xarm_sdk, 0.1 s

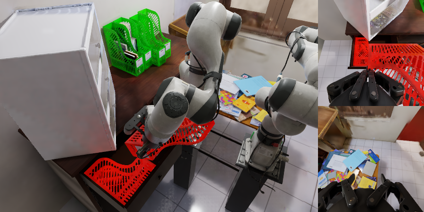R 349 -270 384, 46 3 -89, 1 -100 -3, 89. L -486 218 350, 5 39 -92, 99 -13 0, 4. Camera -854 -80 1047, 61 37 -70, 48 -87 -4
right.set_servo_cartesian([349.1, -269.6, 384.0, -178.3, -27.4, -0.4])
right.set_gripper_position(849)
left.set_servo_cartesian([-486.3, 218.0, 350.0, 179.7, -23.1, 82.6])
left.set_gripper_position(35)

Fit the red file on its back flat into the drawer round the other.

right.set_gripper_position(850)
left.set_servo_cartesian([-482.9, 225.7, 346.7, 180.2, -23.1, 82.9])
left.set_gripper_position(0)
